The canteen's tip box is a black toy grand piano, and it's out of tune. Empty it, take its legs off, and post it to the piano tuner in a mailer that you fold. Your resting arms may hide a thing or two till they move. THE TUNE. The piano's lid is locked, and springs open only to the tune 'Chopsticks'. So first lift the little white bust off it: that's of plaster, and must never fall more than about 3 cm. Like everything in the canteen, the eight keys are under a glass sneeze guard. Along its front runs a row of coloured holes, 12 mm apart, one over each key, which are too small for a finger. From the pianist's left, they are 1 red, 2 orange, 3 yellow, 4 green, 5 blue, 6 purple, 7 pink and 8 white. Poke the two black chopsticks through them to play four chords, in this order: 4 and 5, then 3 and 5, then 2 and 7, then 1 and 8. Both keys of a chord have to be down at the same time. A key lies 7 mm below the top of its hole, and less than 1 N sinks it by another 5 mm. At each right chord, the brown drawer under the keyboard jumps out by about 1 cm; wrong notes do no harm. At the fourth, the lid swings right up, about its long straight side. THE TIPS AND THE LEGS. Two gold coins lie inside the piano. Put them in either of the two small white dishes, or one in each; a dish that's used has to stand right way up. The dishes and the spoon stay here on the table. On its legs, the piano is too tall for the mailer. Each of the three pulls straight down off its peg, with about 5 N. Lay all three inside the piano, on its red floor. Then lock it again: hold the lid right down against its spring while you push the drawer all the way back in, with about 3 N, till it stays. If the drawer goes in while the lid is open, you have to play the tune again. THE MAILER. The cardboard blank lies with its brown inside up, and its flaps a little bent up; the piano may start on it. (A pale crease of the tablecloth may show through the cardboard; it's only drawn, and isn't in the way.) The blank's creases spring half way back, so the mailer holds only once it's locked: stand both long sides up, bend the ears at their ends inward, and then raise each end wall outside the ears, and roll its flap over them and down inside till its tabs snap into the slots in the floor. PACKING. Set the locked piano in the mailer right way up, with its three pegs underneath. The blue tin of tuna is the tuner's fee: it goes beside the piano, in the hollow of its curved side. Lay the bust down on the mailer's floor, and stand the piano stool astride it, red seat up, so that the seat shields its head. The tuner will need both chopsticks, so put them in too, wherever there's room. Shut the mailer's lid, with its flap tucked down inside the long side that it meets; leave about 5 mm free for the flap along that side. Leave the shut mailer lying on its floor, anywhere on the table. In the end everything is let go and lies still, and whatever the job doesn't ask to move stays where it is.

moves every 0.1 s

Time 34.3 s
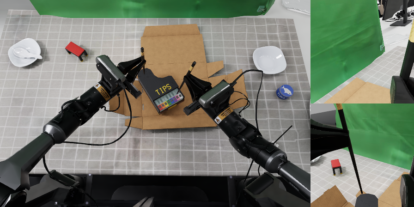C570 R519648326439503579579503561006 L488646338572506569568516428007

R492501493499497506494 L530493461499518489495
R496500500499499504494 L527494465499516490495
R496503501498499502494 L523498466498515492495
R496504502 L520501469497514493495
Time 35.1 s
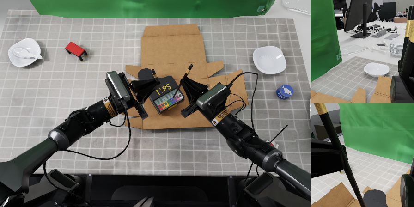C570 R517651325438504578578507562006 L499647321587498549549503413007

R497499501 L510507493498505499495
R498498500 L509507496498504500495
R498497500 L508507498498503500495
R498497500 L508507499498503500495
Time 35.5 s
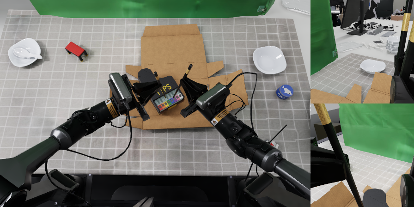C570 R517652326438505578578507562006 L500650321588500548548501412007

R498497500 L508507499498503500495
R498497500 L507504499498503499495
R498497500 L506500498499503499495
R498497500 L506498497500503498495
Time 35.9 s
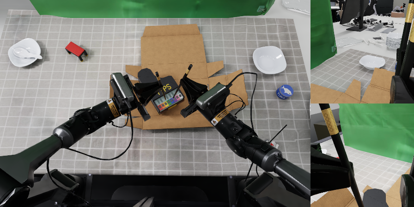C570 R517652326438505578578507562006 L501652321588503547548499412007

R498497500 L506497497501503498495
R498497500 L505497497501503498495
R499498500 L505496497501502498495
L505496497
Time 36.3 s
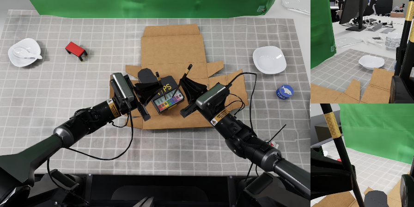C570 R517651325437504578578508562006 L501653321588502547547499412007

L505496497
L505496497
L504496497
L504497497
L504497498
L504496498
L504496497
L504496497
L504497498
L504497498
R499503500499500500494 L506499498500502499495
R498506500498500499494 L507501499499502500495
R498508500 L508503500498503500495
R499506500 L507502501
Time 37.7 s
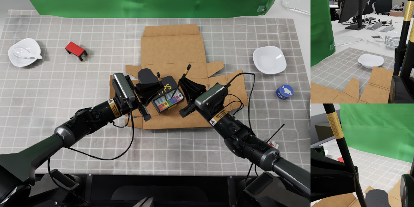C570 R516652326437505578578509562006 L502654321588504547547498412007

R500504500 L506500500
R500502499 L505498499
R500502499 L504497499
R500502499 L504497499
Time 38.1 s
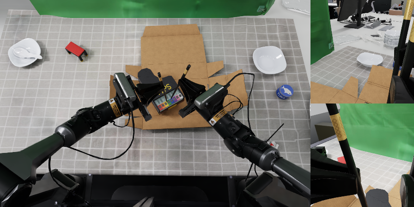C570 R516653326437505578578509562006 L502654321589504546546498411007

R500502499 L505497499
R501502499 L505496499
R501502499 L505497499
R501502500 L504497499
R500502499 L504497499
R500502499 L504497499
R500502499 L504497499
R501502500 L504497499
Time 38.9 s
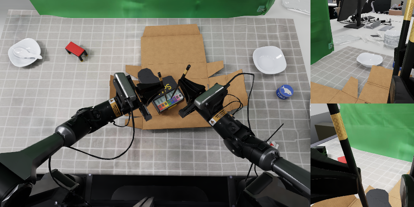C570 R516653326437505578578509562006 L502654321589504546546498411007

R501502500 L504497499
R500502499 L503498499
R500502499 L502498499
R500502499 L502498498
R501502500 L502497498
R501502500 L502497498
R501503499499500499494 L503498498
R501503498 L504498498
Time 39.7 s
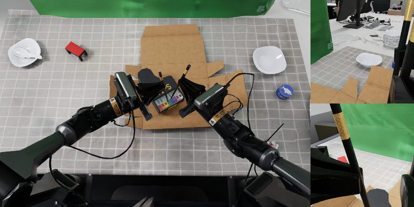C570 R516653326437505578578509562006 L503654322589504545546498411007

R501503498 L504498498
R501503499 L503498498
R501503499 L502498499
R501503499 L502498499
R501503499 L502498499
R501503498 L501498499
R501503498 L501498500
R501503499 L501498500
R501502499 L501498500
R501502499 L501498500
R501503499 L501498500
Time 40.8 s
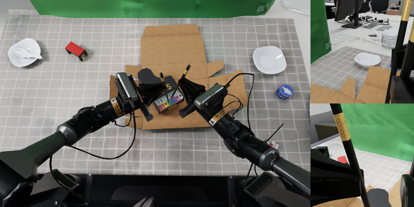C570 R516653326437505578578509562006 L503654321589504545545497411007

R501502499 L501498500
R501502498 L501498500
R500502498
R501503499
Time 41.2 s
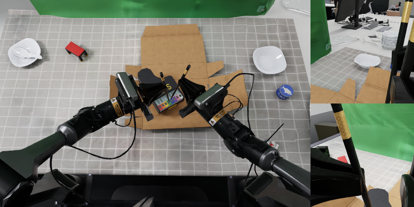C570 R516653326437505578578509562006 L504654321589504545545497411007

R501503499
R501502499
R501502499
R501505499498499498494 L501503501
R500508499498500498494 L501506502499500501495
R499511501497500497494 L502509503498500501495
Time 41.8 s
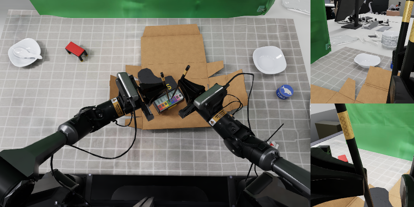C570 R516653325437506578578508562006 L504655321589504545545497411007

R498513502496500497494 L502509504497500502495
R498512502497500498494 L502508503
R497511502497500498494 L502507503
R497510503497499498494 L501509502498500502495
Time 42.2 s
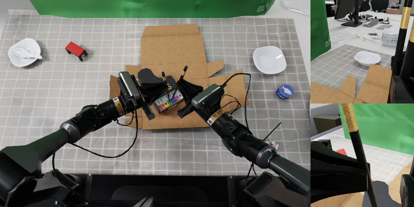C570 R515657326437509577578509562006 L505656322589505544545496411007

R497509503498499498494 L501511503497500502495
R496507503 L501513503497500502495
R497504503 L501513502497500503495
R498502502 L500513502497500503495
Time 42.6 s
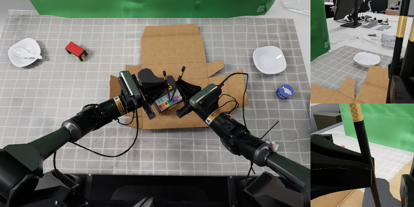C570 R514659327437511577578508563006 L505656323590504544544496410007

R499502501 L499513502497499503495
R499502501 L499513501497499503495
R499502501 L499513501497500503495
R499502501 L499513501497500503495
R499502501 L499513501497499503495
R499502501 L499513501497499504495
R499502500 L499513501497500504495
R500502500 L499513501497500503495
R500502500 L499513501497499504495
R500502500 L499513501497499504495
R500502500 L499513501497499504495
R503496499500501501494 L495502497500499502495
R506490497501501502494 L492491493502499500495
R506490497 L492490492
